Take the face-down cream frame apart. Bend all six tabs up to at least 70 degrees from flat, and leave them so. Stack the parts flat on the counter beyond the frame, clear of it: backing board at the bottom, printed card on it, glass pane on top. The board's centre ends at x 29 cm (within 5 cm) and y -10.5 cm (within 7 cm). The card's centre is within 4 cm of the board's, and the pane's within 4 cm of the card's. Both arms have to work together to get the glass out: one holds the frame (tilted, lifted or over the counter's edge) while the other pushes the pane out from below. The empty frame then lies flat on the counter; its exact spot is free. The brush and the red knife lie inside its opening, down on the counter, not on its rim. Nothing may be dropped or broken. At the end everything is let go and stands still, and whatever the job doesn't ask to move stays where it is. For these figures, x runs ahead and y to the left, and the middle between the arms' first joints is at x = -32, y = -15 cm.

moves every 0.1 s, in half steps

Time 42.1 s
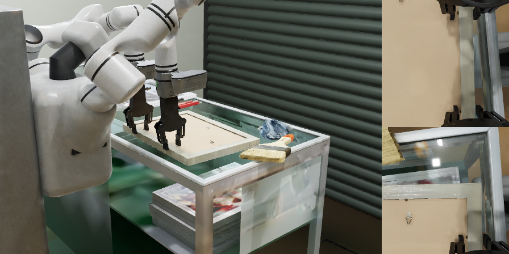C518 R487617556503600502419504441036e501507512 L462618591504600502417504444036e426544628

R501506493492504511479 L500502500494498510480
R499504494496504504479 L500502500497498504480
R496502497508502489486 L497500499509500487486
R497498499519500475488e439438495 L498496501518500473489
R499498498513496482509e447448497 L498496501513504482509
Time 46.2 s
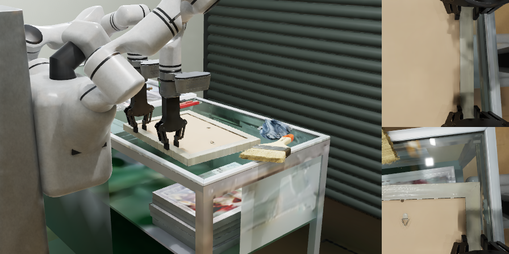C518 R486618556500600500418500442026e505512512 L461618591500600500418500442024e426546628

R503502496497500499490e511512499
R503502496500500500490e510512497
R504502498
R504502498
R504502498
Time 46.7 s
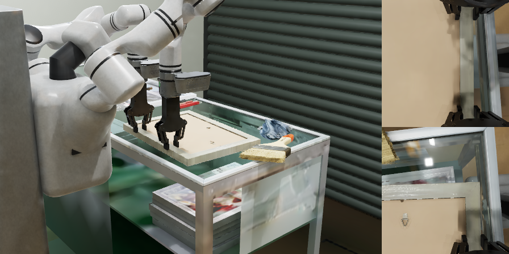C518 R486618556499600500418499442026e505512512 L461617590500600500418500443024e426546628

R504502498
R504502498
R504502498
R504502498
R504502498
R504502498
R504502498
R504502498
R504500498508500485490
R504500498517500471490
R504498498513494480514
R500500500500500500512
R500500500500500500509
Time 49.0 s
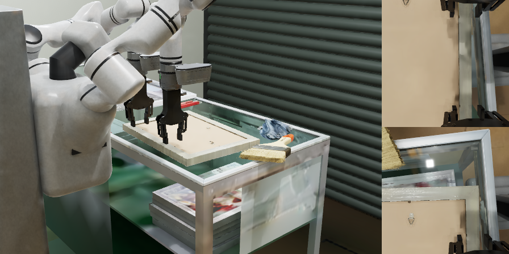C518 R487613555500600500418500442041e504510510 L461612591500600500418501443041e427542627

hold
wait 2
R497508499 L501510497
R496514497 L502518495
R498516496 L501520493
R499512498e514516497 L501518493
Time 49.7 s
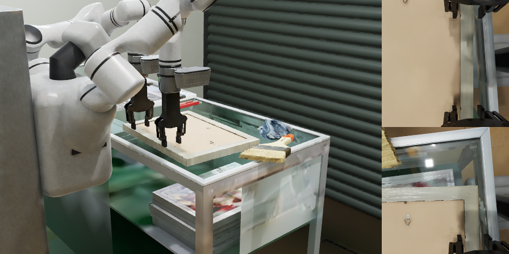C518 R486615554500600500418500442041e504510510 L462614590501600501418501442041e427543627

R501512497e517518498 L500516496
R503516496 L498516496
R501514497 L498516496
R498514501 L498516496
R500508500 L499512498
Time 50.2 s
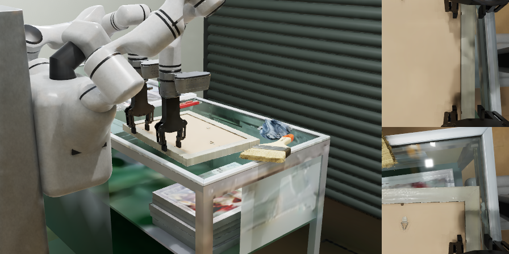C518 R486618554500600500418500442041e506513511 L462617590501600501418501442041e427545627

L499506498
L499504498
L499504498
L499504498
L499504498
L499504498
L499504498
L499504498
L499504498
L499504498
L499504498
L499504498
R501502502
R501500502 L499502498
R501500502501500502488 L499502498498500501488
R501502502501500502488 L501504497498500501488
R500502500500500500479 L499504498500500500479
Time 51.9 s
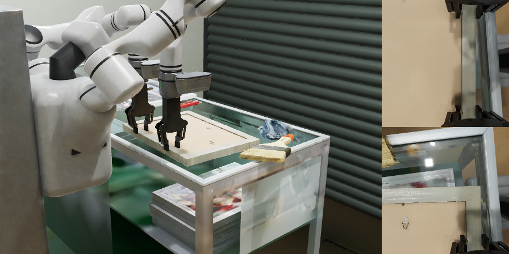C518 R486618554499600500418500442031e507513510 L462618590501600500418501442031e427546627

R500502500500500500485 L499502498500502500485
R500500500500500500491 L500500500500502500489
R500498500500500500492 L502500499500500500492
R500498500500500500492 L500500500500500500492
R500498500500500500492 L500500500500500500492
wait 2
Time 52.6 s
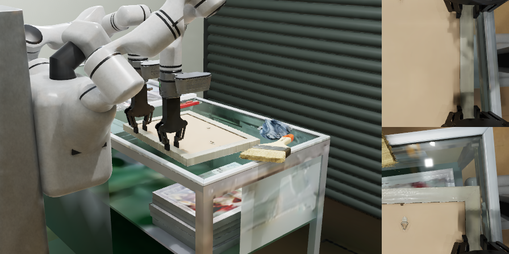C518 R486618554499600500418500442025e507514510 L462618590500600500418500443024e427546627

R500496500500500500514 L500498500500500500514
R500494500500500500511 L500496500500500500511
R500486500502500499515 L501486502500500500515
R501480502502500499507 L502478504500500500508
R500486500500500500505 L501480502502500499505
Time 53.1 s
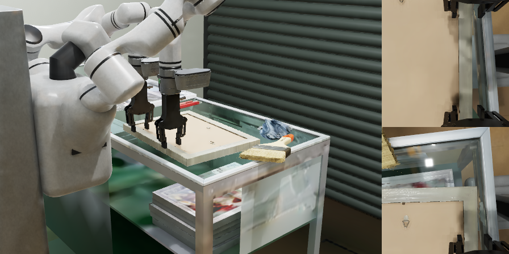C518 R486615554500600500418500442041e506512509 L462616589500600499418500443040e427545627

R501494502 L501490502
L501496502
hold
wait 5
R514500502500484500500 L504498512500484500500
R526500503500466500500 L509498522500468500500
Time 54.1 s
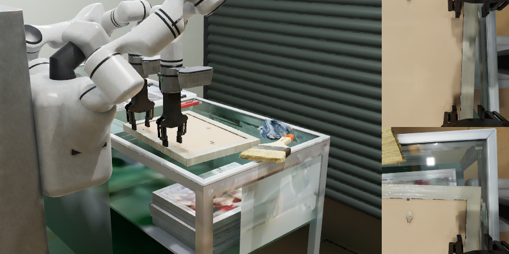C518 R487614554499600500424500435042e507513509 L462614591501600500422501437041e427543627

R533500499500464500500 L511498530498460501500
R533498499500464500500 L511500530498460501500
R533498499500464500500e521526488 L511500530500458500500
R533500499500466500500e521526489 L511500530500460500500
R534504496499466498500 L513500531500460500500
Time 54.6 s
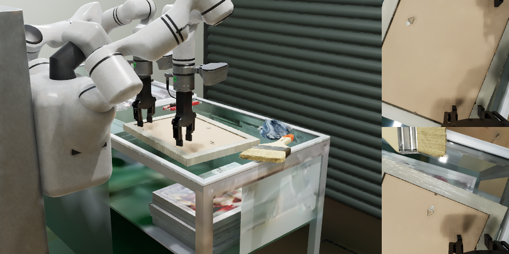C518 R495614555500600500451500413042e511517506 L465614598500600500449500414041e425543629

R533500499499464498500 L513500531500458500500
R531498500500464500500 L512498530500460500500
R533500499500464500500 L511498530500460500500
R533500499500464500500 L511500530500460500500
R533500499500464500500 L511500530499460498500
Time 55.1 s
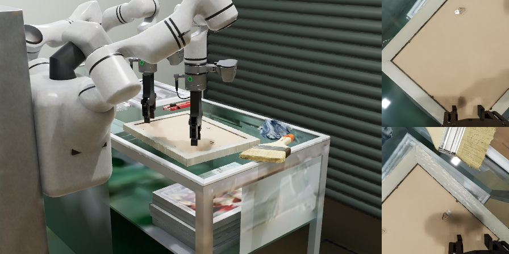C518 R503613555500600500486500401042e513520504 L467613605500600500482500402041e423542630

R533500499500466500500 L512500532499460498500
R533500499500466500500 L512500532500460500500
R533500499500464500500 L512500532500460500500
R533500499498464501500 L512498530500460500500
R533500499497464499500 L512498530500460500500
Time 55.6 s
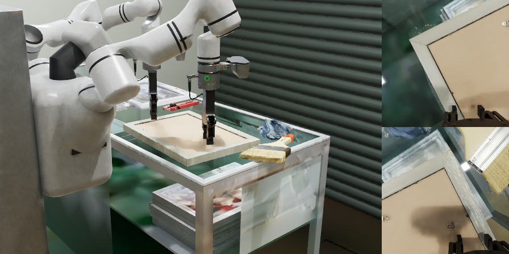C518 R512613555500600500521500402042e515523503 L470613612500600500518500402041e422541630

R531500500500464500500 L512498530500460500500
R517500498500480500500e509518496 L510500520500476500500
R517502498500486500500e509518496 L509500518500480500500
R519504497500478500500 L508500516500476500500
R521502498500478500500 L509500518500476500500
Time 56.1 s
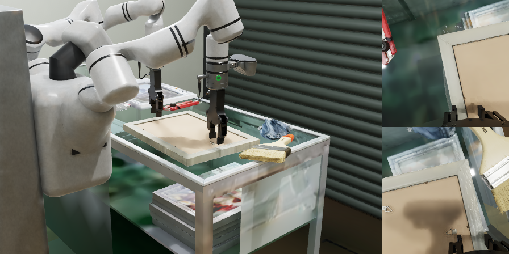C518 R516612555500600501541501409042e516526502 L471612617500600500539500408041e423541630

R511500499500488500500 L505500511499486498500
R510500497500492500500 L504500509500488500500
R513500498500486500500 L504500512500484500500
R515500499499484498500 L506500513500482500500
R515502499499484498500 L506502513500482500500
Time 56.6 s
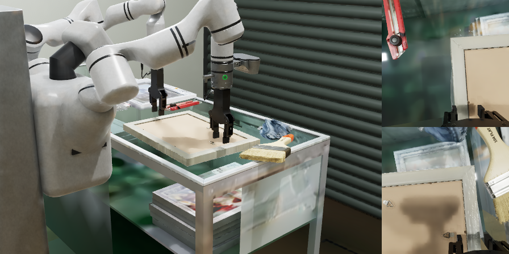C518 R520612555500600501554500416042e517527502 L472612620500600500553500415041e423540630

R511502499498486501500 L506502513500484500500
R506502499 L503502505500492500500
hold
hold
hold
R502510499 L502512499
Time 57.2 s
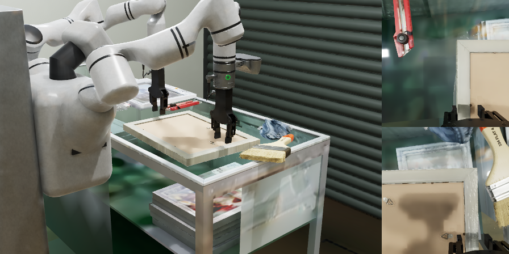C518 R521612555500600500558500418042e517528503 L473612621500600500557500418041e423540630

R502518499500502500500 L502520499
R501520497 L498522501
R499514498 L498516501
R500510500 L497512499
R500510500 L497512499
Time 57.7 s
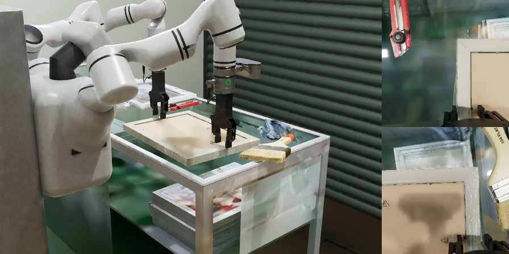C518 R521616555500600500557500418042e517529503 L473615621500600500557500418041e423542630

R501512497 L498514501
R499512498 L498514501
R500508500 L500510500
R500506500 L500508500
R500506500500500500487 L500506500500500500488
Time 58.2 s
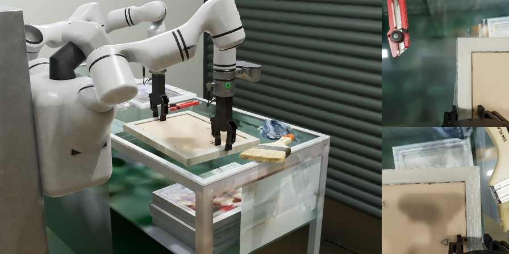C518 R521617555500600500557500418040e518530503 L473617621500600500557500418039e423543630

R500504500500500500487 L498506501500500500488
R500504500500500500478 L498504501500500500478
R500502500499500498485 L498504501500500500484
R500502500499500498487 L499502498500500500487
R500500500500500500487 L499502498500500500487
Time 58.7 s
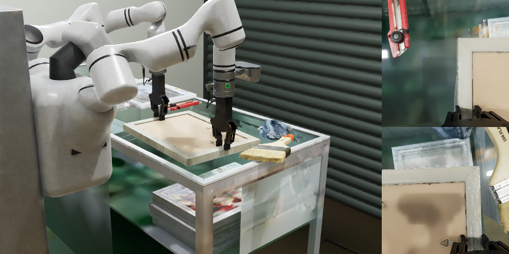C518 R521618555500600500557500418030e518530503 L473618621500600501557500418030e422544631

R500500500500500500487 L499502498500500500487
hold
hold
hold
R500500500513500509490 L499500498485500492490
R498500501528500520490 L499500498471500483490
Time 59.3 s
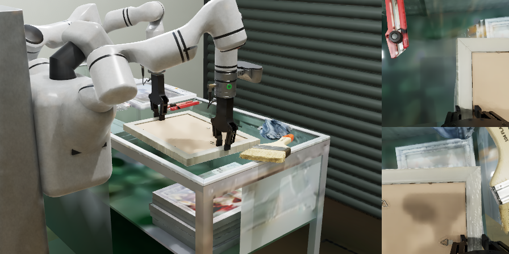C518 R521618555496600506558507419030e518530500 L473617621504600495556493418030e420544632

R499498498521502514514 L497500499479498486514
R499498498507504505509 L498502501493498495509
R498500501494500496507 L500502500506500504507
R498500501487500491500 L501500502513498509500
R497500504483498488500 L501500497517500512500
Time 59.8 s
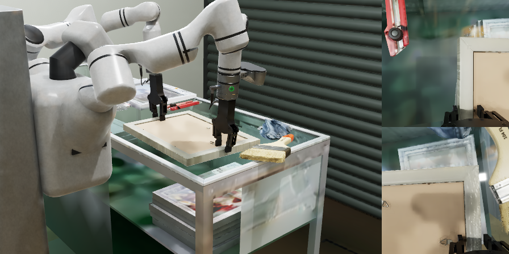C518 R521618555495600507556509418039e519531497 L473618621506600493557491419039e417545634

R499500503483498488500 L501502497517502512500
R499500503490498494477 L501502497511502508477
R499502503497498499477 L501504497504502503477
R502500499513500509485 L498502501487500493485
R500498500527500518487 L500500500473500482487
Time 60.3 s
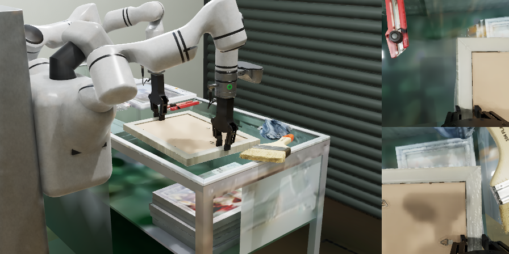C518 R521618555496600506558507419030e518530500 L473618621504600495556493418030e420544632

R500498500521502514509 L498500501479498486509
R500498500507504505509 L498500501491498496509
R497498499494502496508 L500500500505500506508
R498500501487500491500 L501500502514498511500
R499500503485498487500 L503500496516502510500
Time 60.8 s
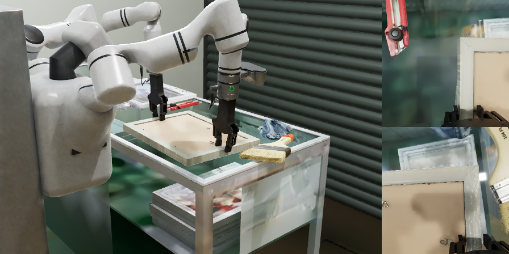C518 R521618555495600507556509418038e519531497 L473618621505600493558491419037e418545633

R499500503485498487500 L501502497516502510500
R499500503490498494478 L501502497510500506478
R498500501496498497478 L501502497504500503478
R499500498512500510486 L498502501487500493486
R500498500527500518488 L499498498474500484488
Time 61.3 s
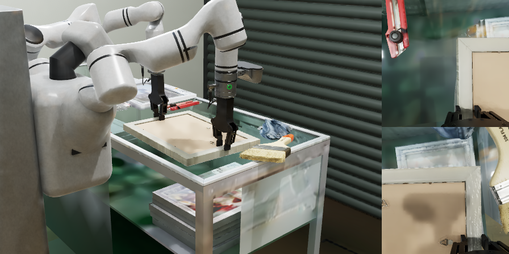C518 R521618555496600506558507419028e518530500 L473617621504600495556493418028e420544632

R500498500521502514510 L498500501480498487510
R500498500507502505512e505512479 L500500500493498495511
R496498502494500496510e501506515 L499500498506500504510
R499502498487502491500 L499500503513500509500
R496498502484498490500 L502500499517502512500
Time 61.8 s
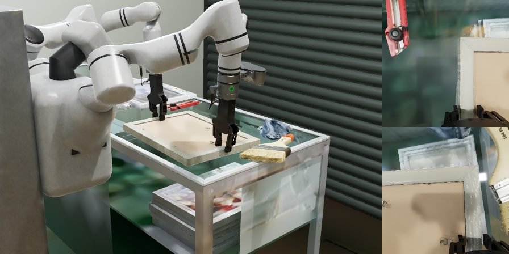C518 R521618555496600506556507418038e519532497 L473618621504600494557493418038e418545633

R499498503483498488500 L503500496517500512500
R499498503490498494478 L501502497510502506478
R499500503498498496478 L501502497503502501478
R502500499500500500486 L498502501501500502486
R497498504500500500492 L501500497498500501492e505508497
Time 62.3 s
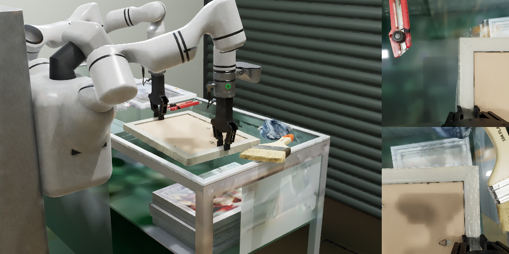C518 R521618555501600500557499418024e518531502 L473618621500600501557500418024e422543631

R497498504500500500492 L501500497500500500492
R497498504500500500492 L500500496500500500492
L500500496
hold
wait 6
R499486503 L501486497
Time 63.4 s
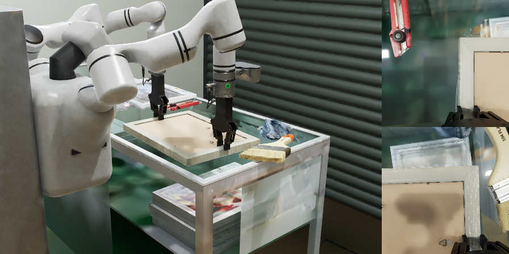C518 R521618555500600499557499418024e518531503 L472618621500600501557501418024e422544631

R499472503 L501472497
R490474503 L492474497
R479486502 L481484498
R453494499 L453492495498500501490
R438496502501498502490 L435492494
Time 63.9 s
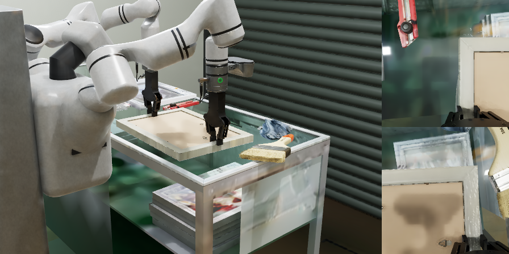C518 R515614554500600498557498418025e517528503 L465614620499600500558501418024e418543633

R444496503 L443494497
R445496505501496502490 L444494499499498498490
R437496504 L436494496
R437498504 L436494498498498501490
R439498503501496502490 L438496497
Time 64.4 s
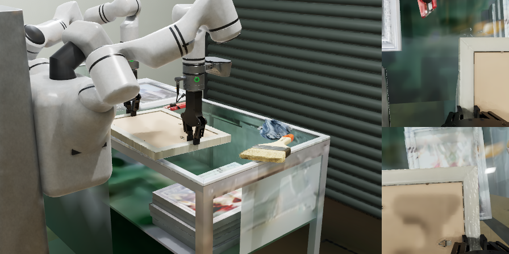C518 R499613554499600497558499418024e516526506 L449614619497600499559501419024e404543639

R436498503e495502518 L434496497
R439498503e496504520 L438496497
R442498504503494501490 L440496496499498498490
R445498505 L443496497
R449498505 L448496499498498501490
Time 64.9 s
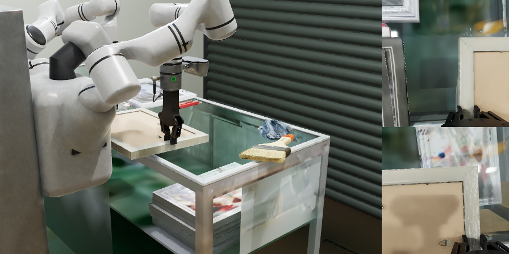C518 R484613553498600497559499419024e514526511 L433613618497600498560501420024e390542641

R470498506500496500490 L469496500
R478506504 L478502500
R478510504 L480508501
R484510504 L487506500
R496510506 L498508501
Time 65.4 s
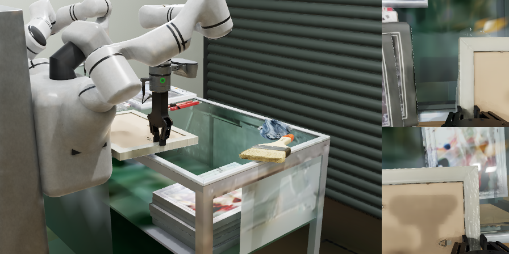C518 R478614553497600496560499420024e512526514 L426615618495600498560501420024e384542641

R503514505 L505510502
R504514504 L507510501
R504510504 L507508501
R506506504503500501514 L509502500501500497514
R505502502503500501511 L506498499501500497511
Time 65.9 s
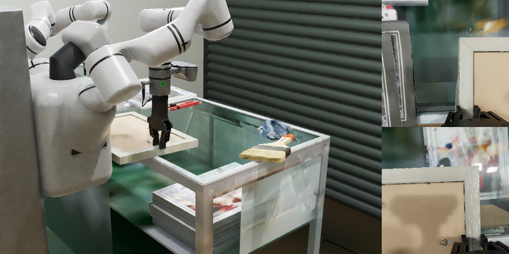C518 R478616553497600497561500420027e513527515 L426616618496600498561501420026e384543641

R505490502502500499515 L506488499499500498515
R509482496498500496507 L503478505502500499508
R512486496498500496505 L503482510504500498505
R512496496 L502492513
R511502495 L501498511
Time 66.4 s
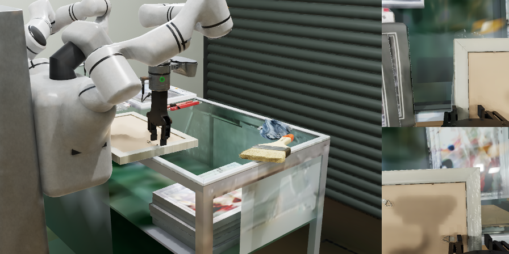C518 R477613555496600499561501421041e512525514 L427614616497600497560499420041e384541641

R510502493 L500498509
R510502493 L500498509
R511502495 L500498509
R507504496 L502498508
R505502497 L500498504
hold
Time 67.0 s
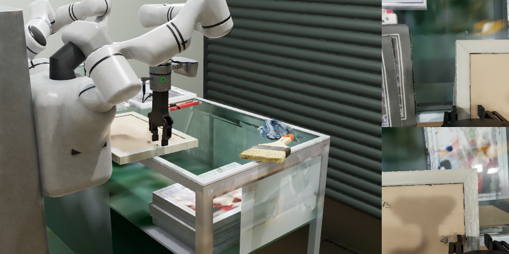C518 R478613554497600498561500420041e512525514 L427614617497600498560500420041e384541641

hold
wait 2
R505500511500518500500 L513500503500516500500
R509500522500534500500 L522500505500532500500
R508498530500538500500 L532500502499538498500
R506498530500536500500 L531498500497538499500
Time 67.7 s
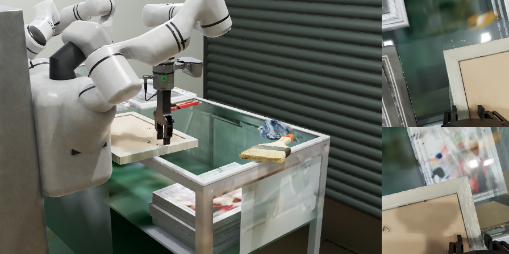C518 R480614557497600498544499410041e512525515 L431613619497600499544500410041e387542641

R506498530500536500500 L532498502497538499500
R504498530500538500500 L532500502499536498500
R504498530500538500500 L531500500499536498500
R504498530500536500500 L530500501500538500500
R506498530500538500500 L530500503500538500500e525492496
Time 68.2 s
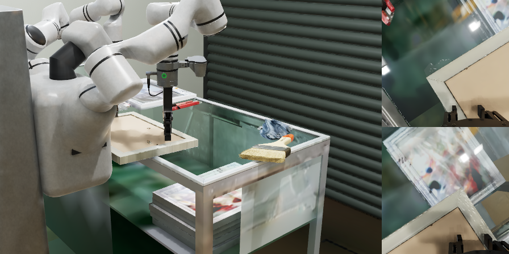C518 R483613564498600499510499401041e509525519 L438613620498600500510500401041e395544641

R505498529500538500500 L532500502497538499500e522488496
R505498529500538500500 L535496503498536496500
R505498529500536500500e491510522 L532496502499536498500
R505498529500536500500e491512522 L531500500499538498500
R505498529500538500500 L532500502499538498500
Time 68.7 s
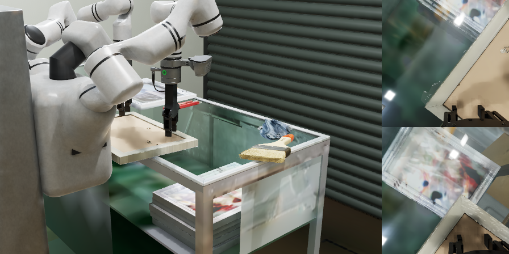C518 R485613572498600500471499404041e507526524 L447613622499600500471499404041e401543640

R508498530499538498500 L530500503500538500500
R506498530499538498500 L530500501500538500500
R504498530500538500500 L531500500499538498500
R504498527500536500500 L531500500497536499500e521490492
R502500517500520500500 L518500500498520501500e513486494
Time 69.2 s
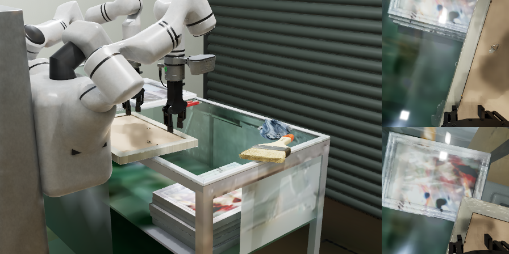C518 R488612579499600500442499419041e503526529 L453613622499600500441499419041e406543638

R501500515500518500500 L520496499499516498500
R502498517498524501500 L520496504501524497500
R502498517500522500500 L521500501499522498500
R498500510501512502500 L514502497500512500500
R498500510501512502500 L513502498500510500500
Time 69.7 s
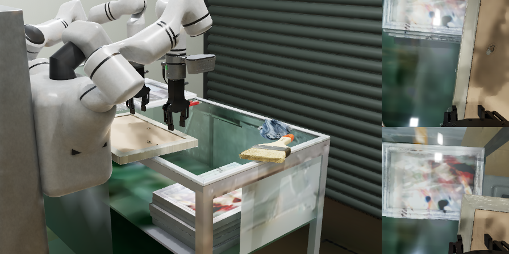C518 R489612582499600500429499429041e501527531 L457612623499600500429500429041e409542637

R500500513500516500500 L513500500500516500500
R501500515500518500500 L516500501499518498500
R501498515500518500500 L515500499499518498500
R501498511500512500500 L511500499500512500500
R496500504 L508500498
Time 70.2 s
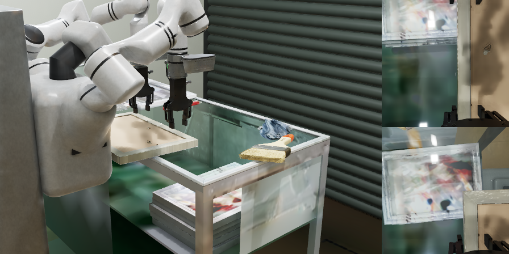C518 R490612585500600500421500439041e499527534 L460612623500600500421500439041e411542636

R496500500 L504502498
hold
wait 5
R498510501 L500510500
R496518502 L498518501
R498522501 L497520499
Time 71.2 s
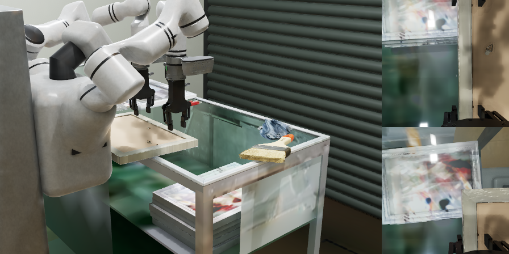C518 R489614585499600500420499439041e499528534 L460614624500600500420500440041e411543636

R500514500 L497514499
R502510499 L499510498
R502510499 L497510499
R502512499 L497512499
R502512499 L497512499
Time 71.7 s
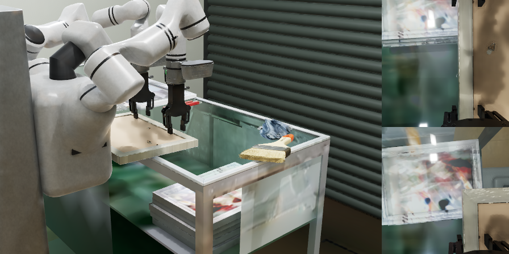C518 R489616585499600500420499439041e500529534 L460617623500600500420500440041e411544637

R502508499 L499508498
R502506499 L500506500
R503506501500500500487 L500506500498500501488
R502506499498500501487 L499506498498500501487
R502504499500500500479 L500506500500498500478
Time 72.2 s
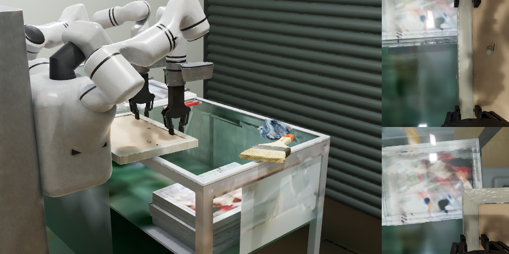C518 R488617585499600500421499439030e500530534 L460617623500600500420499440030e411545637

R502502499500500500486 L498504501500498500485
R502500499500500500488 L498502501500500500488
R502500499500500500488 L498502501500500500488
R502500499500500500488 L498502501500500500488
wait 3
R502500499488500512490 L498502501490500512490
R500498500479500526490 L498502501479500526490
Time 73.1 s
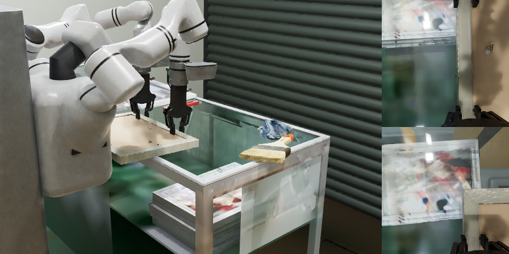C518 R489617585495600497422495438029e499531536 L460617623498600497420496440028e412545636

R496500497485502519514 L497500499486498521514
R488502499495502507514 L496500496496496509509
R490500503504500496511 L498500496504500496506
R495500503512500488500 L501500497509500487500
R501498502514498484500 L498502501512502483500
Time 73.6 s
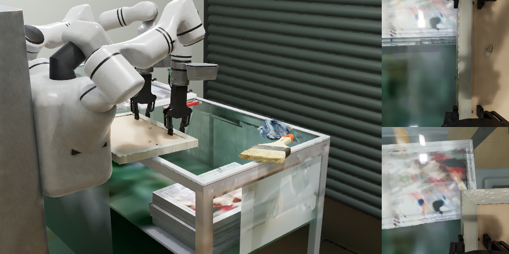C518 R488618585493600495420492440037e498533538 L460618623494600495421493439037e415545635

R503500501514498484500 L497502504513502485500
R503500501506498490479 L497504504507500492479e476492510
R503502501503498496479 L497504504503500496479e488492504
R501500502490500512486 L497502504491500513486
R500498500479500526488 L495500503480500528488
